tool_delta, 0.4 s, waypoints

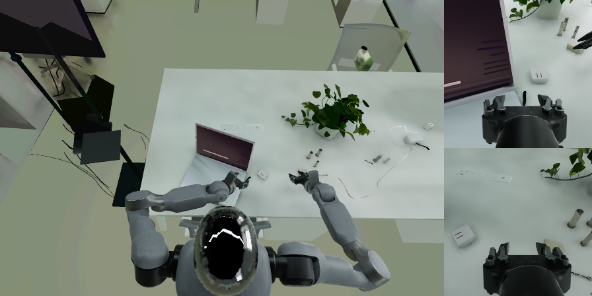R 426 1304 622, -17 70 69, 97 0 24, 55. L 134 1294 590, 48 68 56, 76 -1 -64, 70. Camera 1377, 1 86 52, 100 -1 0

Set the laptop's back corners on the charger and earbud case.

R500406502511500490477 L464389462486498514473
